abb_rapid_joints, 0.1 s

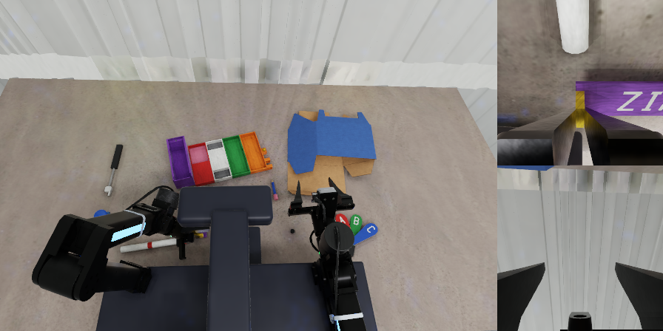R joints 5 2 0 0 1 0, 244 -228 231, 100 8 -3, -8 100 -2, 84. L joints -20 82 20 -17 25 63, 163 120 33, 4 -45 -89, 99 11 -1, 8. Camera -97 -32 945, 49 -2 -87, -2 -100 1
T_ROB_R: MoveAbsJ [5.0,1.7,0.0,-0.1,1.2,-0.3], vmax, fine, tool0;
T_ROB_R: g_MoveTo 83.8;
T_ROB_L: MoveAbsJ [-20.2,81.8,20.2,-17.2,24.8,63.1], vmax, fine, tool0;
T_ROB_L: g_MoveTo 7.8;

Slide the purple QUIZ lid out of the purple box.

T_ROB_L: MoveAbsJ [-20.1,84.0,19.1,-13.5,25.6,63.6], vmax, fine, tool0;
T_ROB_L: g_MoveTo 0.0;
